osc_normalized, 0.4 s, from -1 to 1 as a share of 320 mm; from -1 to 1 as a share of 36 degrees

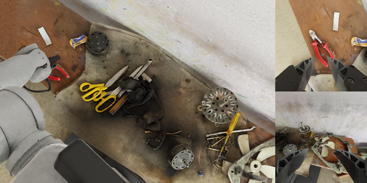R 241 -406 255, 74 31 -60, 37 -93 -3, 79. L 135 469 72, 5 23 -97, 97 -23 0, 34. Camera 114 -28 1313, 16 15 -98, 68 -73 0

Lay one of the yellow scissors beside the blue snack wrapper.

[0.000, 0.000, 0.000, 0.000, 0.000, 0.000, -1.00, 0.001, -0.001, 0.000, -0.003, -0.003, -0.006, 0.14]
